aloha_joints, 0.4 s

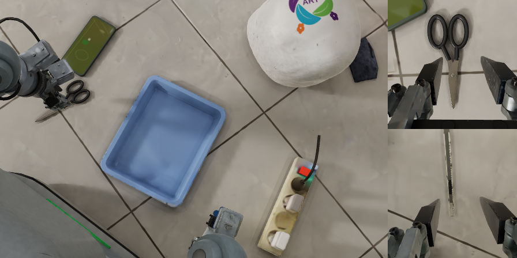R joints -70 30 -25 113 86 -36 47, 140 -250 69, 1 1 -100, 22 -98 -1, 47. L joints 43 -27 51 -108 -84 27 -38, 237 244 66, 17 -6 -98, -34 -94 0, 43. Camera 157 -194 1102, 18 13 -98, 57 -82 0
[0.752, -0.477, 0.888, -1.878, -1.466, 0.475, -0.660, 0.42, -1.229, 0.523, -0.431, 1.976, 1.508, -0.633, 0.825, 0.47]

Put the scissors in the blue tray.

[0.752, -0.482, 0.895, -1.876, -1.464, 0.481, -0.658, 0.41, -1.188, 0.529, -0.484, 1.955, 1.523, -0.618, 0.831, 0.47]
